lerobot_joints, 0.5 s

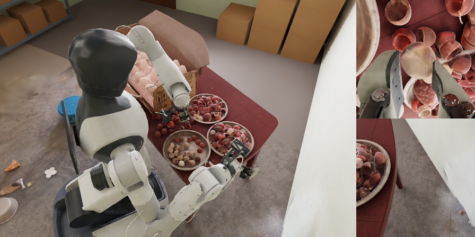R joints -80 -58 120 -130 -35 -7 77, 458 -344 288, 93 25 -27, 26 -97 -3, 126. L joints 141 80 -130 -108 103 -41 27, 376 112 92, 13 14 -98, 13 98 16, 25. Camera 3 -717 1123, 25 61 -75, 93 -38 0
{"right_j1.pos": -80.4, "right_j2.pos": -58.0, "right_j3.pos": 120.0, "right_j4.pos": -130.3, "right_j5.pos": -35.2, "right_j6.pos": -7.0, "right_j7.pos": 77.4, "right_grip.pos": 100, "left_j1.pos": 140.9, "left_j2.pos": 79.7, "left_j3.pos": -130.5, "left_j4.pos": -108.2, "left_j5.pos": 103.1, "left_j6.pos": -41.5, "left_j7.pos": 27.0, "left_grip.pos": 20}

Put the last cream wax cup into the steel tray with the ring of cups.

{"right_j1.pos": -80.4, "right_j2.pos": -58.0, "right_j3.pos": 120.0, "right_j4.pos": -130.3, "right_j5.pos": -35.2, "right_j6.pos": -7.0, "right_j7.pos": 77.4, "right_grip.pos": 100, "left_j1.pos": 146.6, "left_j2.pos": 95.2, "left_j3.pos": -138.0, "left_j4.pos": -90.9, "left_j5.pos": 46.0, "left_j6.pos": -52.8, "left_j7.pos": -3.3, "left_grip.pos": 8}
